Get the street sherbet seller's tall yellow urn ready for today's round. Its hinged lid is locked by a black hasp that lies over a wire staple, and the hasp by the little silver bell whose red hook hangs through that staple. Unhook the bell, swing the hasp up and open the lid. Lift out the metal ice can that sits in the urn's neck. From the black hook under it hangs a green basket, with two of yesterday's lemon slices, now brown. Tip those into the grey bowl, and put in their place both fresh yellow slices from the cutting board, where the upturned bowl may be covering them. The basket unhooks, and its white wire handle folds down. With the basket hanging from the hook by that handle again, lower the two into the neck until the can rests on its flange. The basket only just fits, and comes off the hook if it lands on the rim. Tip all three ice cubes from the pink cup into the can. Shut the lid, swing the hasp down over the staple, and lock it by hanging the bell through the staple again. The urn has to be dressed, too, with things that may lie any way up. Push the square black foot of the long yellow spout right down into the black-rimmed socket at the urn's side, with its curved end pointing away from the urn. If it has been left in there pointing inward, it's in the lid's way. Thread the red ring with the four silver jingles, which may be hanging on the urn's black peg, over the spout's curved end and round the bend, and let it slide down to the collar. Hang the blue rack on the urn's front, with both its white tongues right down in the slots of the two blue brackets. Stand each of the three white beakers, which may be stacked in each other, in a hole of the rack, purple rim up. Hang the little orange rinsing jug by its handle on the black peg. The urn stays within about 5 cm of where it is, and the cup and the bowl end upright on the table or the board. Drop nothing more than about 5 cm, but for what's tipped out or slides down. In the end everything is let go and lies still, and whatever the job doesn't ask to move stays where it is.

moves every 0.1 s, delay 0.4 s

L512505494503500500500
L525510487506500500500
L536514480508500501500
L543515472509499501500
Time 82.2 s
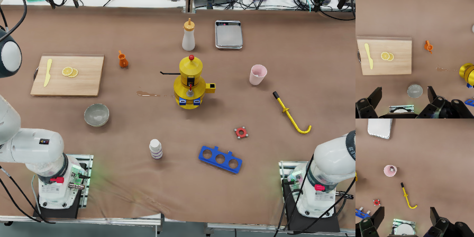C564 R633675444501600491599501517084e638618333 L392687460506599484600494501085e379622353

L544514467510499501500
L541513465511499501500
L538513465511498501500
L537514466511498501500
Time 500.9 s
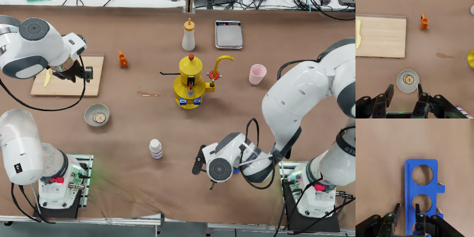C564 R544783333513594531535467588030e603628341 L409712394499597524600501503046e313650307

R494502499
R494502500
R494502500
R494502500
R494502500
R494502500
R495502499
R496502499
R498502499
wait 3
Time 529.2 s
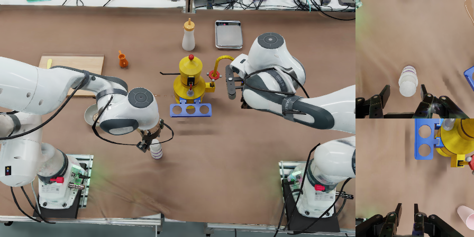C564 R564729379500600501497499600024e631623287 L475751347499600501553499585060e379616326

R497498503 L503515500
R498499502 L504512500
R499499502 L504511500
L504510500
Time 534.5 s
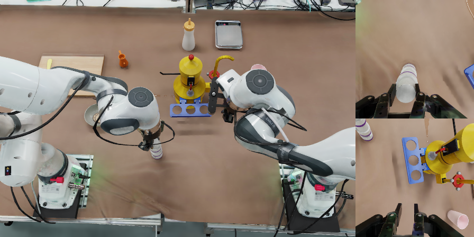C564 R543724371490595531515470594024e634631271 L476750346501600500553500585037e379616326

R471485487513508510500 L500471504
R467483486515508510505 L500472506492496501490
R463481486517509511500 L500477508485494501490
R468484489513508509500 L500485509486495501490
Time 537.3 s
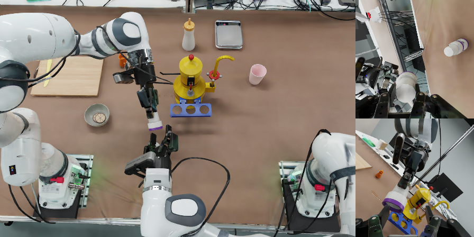C564 R485709344499517599573433512069e601694245 L478711356520546414523583550037e393620339

R495497489494498502500 L503507511490497506490
R494496490494498502500 L503507511490497506490e518511517
R494495490495498503500 L503507510489497507490e516511517
R494496490496498503500e501476503 L503504509487496507490
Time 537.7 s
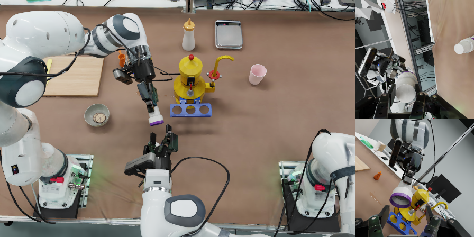C564 R485708344499515599573433510069e601692245 L479708359525531408521591537037e400622343

R494496491496498502500e501476503 L503504510486496507490
R494497490496498502500 L503507508489497508490
R494496491495498502500 L503510506493499508490
R494495491495498503500 L503512504496500508490
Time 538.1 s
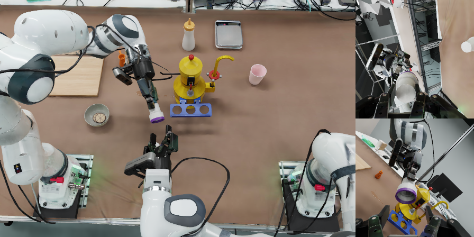C564 R485708343499516599573433512069e601690245 L480706360529522407521594528037e403624346

R494495492495499503500 L504512503497500508490
R494495492496499502500 L503512503497500508490
R494495492496498502500 L503512503497500508490
R494495491496498502500 L503512503497501508490
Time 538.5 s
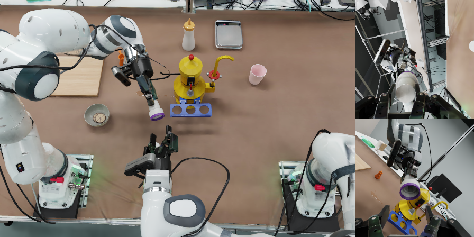C564 R485708343499516599573433511069e601688246 L479704362532514406520596521037e404625349

R494495491496498502500 L503512503497501508490
R494495491496498502500 L503512503497501508490
R494495491496498502500 L502513504498500508490
R494495491496498502500 L502513504498500508490
R495496491496498502500 L502512504498500507490
R496497493497499502500 L502510503498500506490
R498499496 L502509503498500505490
L502508502499500505490
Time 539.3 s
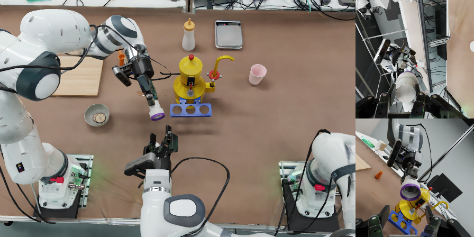C564 R485708343499517599573433512069e601687246 L480704362532513406519596520037e404625349

L501508502499500505490
L501508502499500505490
L501508502499500505490
L501508502499500505490
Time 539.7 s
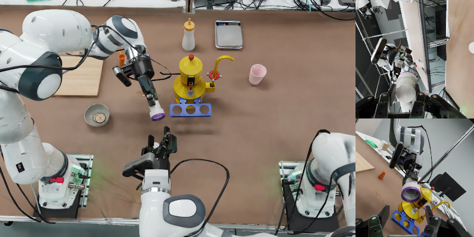C564 R484707341498520598574435515069e601684246 L480705362531513406518596520037e405626349

L501508502499500505490
L501507502499501504490
L501506502499501503490
L501504502
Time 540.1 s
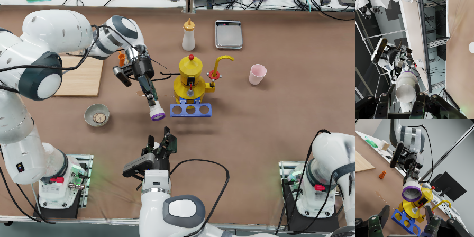C564 R484707341498520598574435515069e601684246 L480705362531513406517597520037e405626349

L500502501
hold
hold
hold
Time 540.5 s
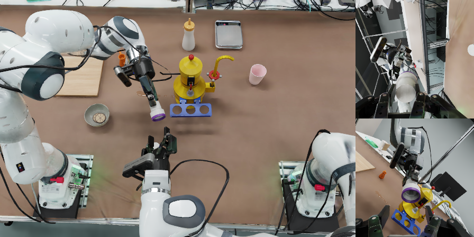C564 R484707341498520598574435515069e601684246 L481707363531514406514597519037e406627350

L498499499
R500499513
R499500523500499499500
R498501530
R498502533
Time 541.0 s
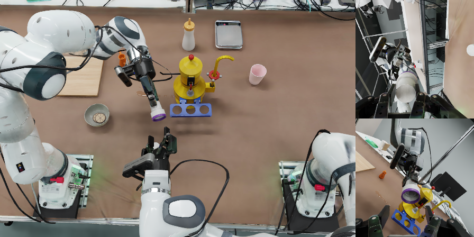C564 R484707341498520598574435515069e601684246 L481707363531514406514597518037e407627350

R498503530
R499503524
R499503518
R500503514
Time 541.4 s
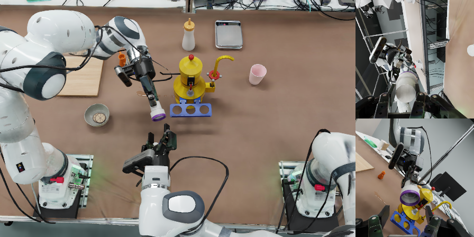C564 R484707345498520598575435515069e600684247 L481707363531513406514597518037e407627350

R500504513
R500504512
R499504513e498496502
R499504514e497495503
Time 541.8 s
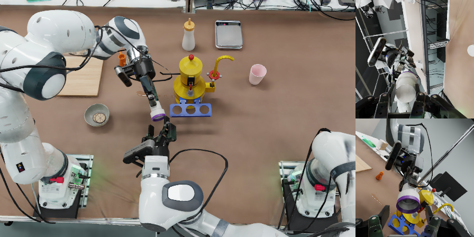C564 R483708352498520598575435514069e598684248 L481707363530513406513597518037e407627350

R499505512
R499506509
R499506506
R500506505
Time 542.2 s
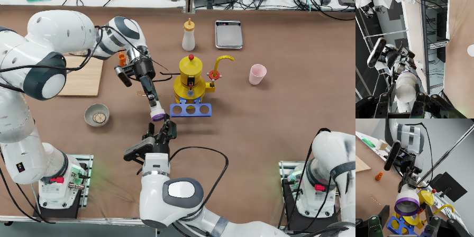C564 R484708354498519598575435514069e597684249 L481707363530513406513597518037e407627350

R500506504
R500506504
R500506504
R500506504
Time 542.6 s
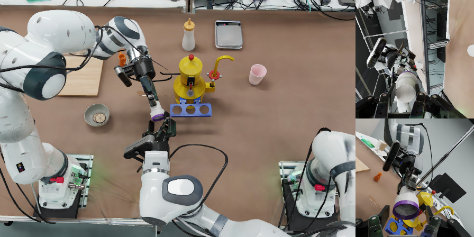C564 R483708356498518598574434513069e596684249 L480707363530513406513597518037e407627350

R500506504
R500505504
R501504502
R501503501
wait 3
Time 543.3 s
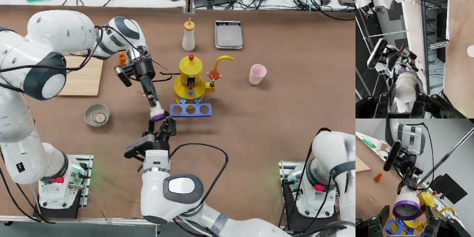C564 R483709357497519598574434514069e596684249 L480707363530513406513597518037e407627350

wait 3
R500500499499500500460
R500500499499500500460
R500500499500500500460
R500500499500500500460
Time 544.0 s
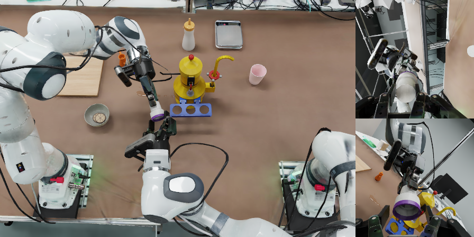C564 R483709357497519598574434515069e596683249 L480707363530513406513597518037e407627350

R502499500501501500460
R502499500501501500460
R502499500501501500460
hold
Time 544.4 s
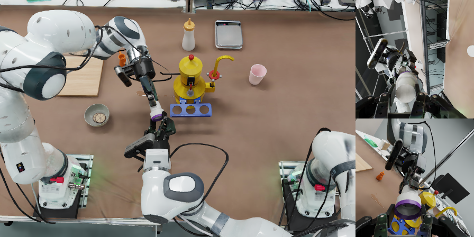C564 R483709357496520598574434516050e596682249 L480707363530513406513597518037e407627350

hold
hold
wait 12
L500500501500499500523
L500500501500499500523
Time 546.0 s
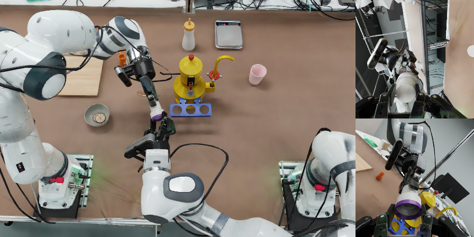C564 R483709357497520598574434516050e596682249 L480707362530513406513597518037e407627350

L500500501500499500523
R498499500 L500500501500499500515
R493499498
R493499498500497501490
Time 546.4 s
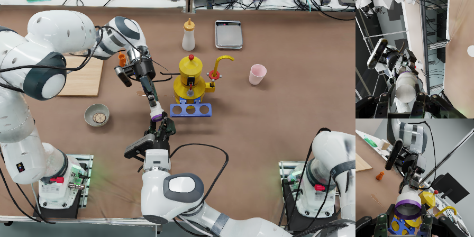C564 R483709357497520598574434516050e596682249 L480707362530513406513597518041e407627350

R493499498500497501490
R493499499
R493499499
R493499499
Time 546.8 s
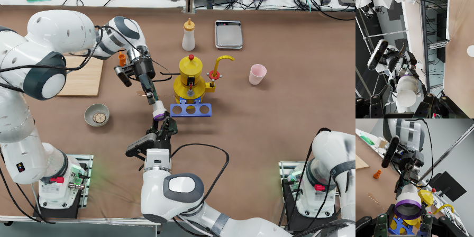C564 R485709357500520598574434514050e597682249 L480707363530513406513597518060e407627350

R493499499
R493499499
R494499500
R496499500
R498499501
hold
L496497513
L491495527
